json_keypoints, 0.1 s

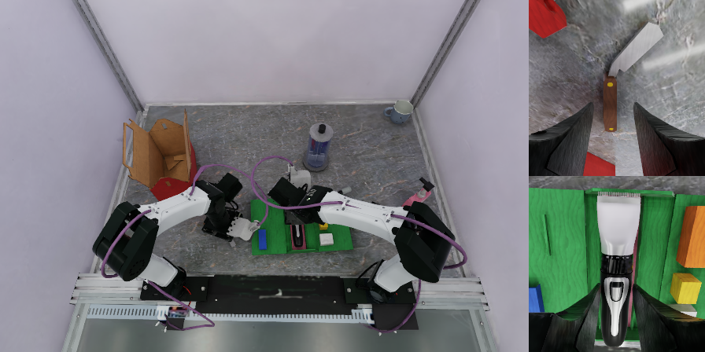R 209 -67 79, 48 5 -88, 7 -100 -2, 33. L 189 187 23, -8 -11 -99, -93 37 3, 41. Camera -153 -5 970, 50 4 -87, 2 -100 -4
{"right": {"points": [152.0, -73.0, 184.3, 207.2, -41.0, 79.3, 210.8, -93.6, 78.4]}, "left": {"points": [197.7, 200.1, 142.4, 160.3, 198.2, 24.4, 216.9, 175.9, 22.5]}}

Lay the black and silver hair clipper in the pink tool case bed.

{"right": {"points": [151.4, -74.6, 169.0, 205.7, -61.2, 62.4, 207.3, -81.2, 62.5]}, "left": {"points": [200.7, 203.1, 134.4, 164.1, 200.4, 16.1, 221.0, 177.5, 15.0]}}
